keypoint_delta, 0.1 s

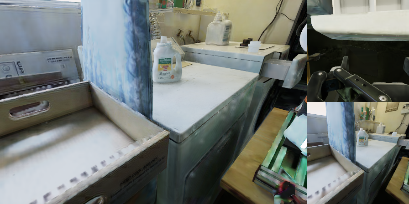R 858 170 810, -16 97 17, 78 2 63, 88. Camera 258, -1 46 89, 100 2 0

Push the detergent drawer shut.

R500540495482492542489486532
